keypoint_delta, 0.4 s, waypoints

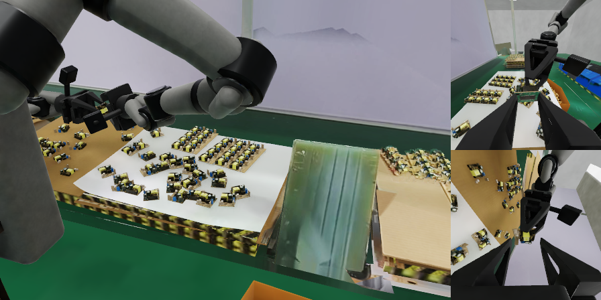R -306 345 852, -70 32 63, -32 -94 12, 52. L -330 355 867, 94 0 -35, -35 0 -94, 34. Camera 522, 0 48 88, 100 0 0

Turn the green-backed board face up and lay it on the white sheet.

R493501504502506499499498501 L500500500512500532488500468
